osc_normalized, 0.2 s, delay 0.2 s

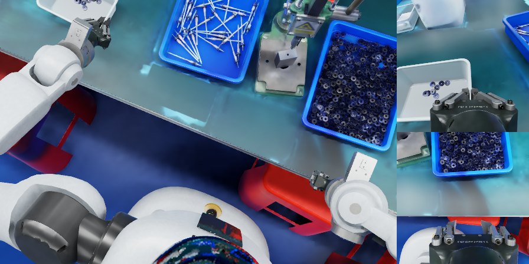R 292 -199 110, 24 1 -97, 3 -100 0, 51. L 459 465 43, 72 8 -69, -5 -98 -17, 3. Camera 92 39 1241, 16 7 -99, 42 -91 0

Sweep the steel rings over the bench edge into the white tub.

[0.002, -0.003, 0.002, 0.000, 0.000, 0.000, 0.00, 0.002, 0.002, 0.001, 0.000, 0.000, 0.000, 1.00]
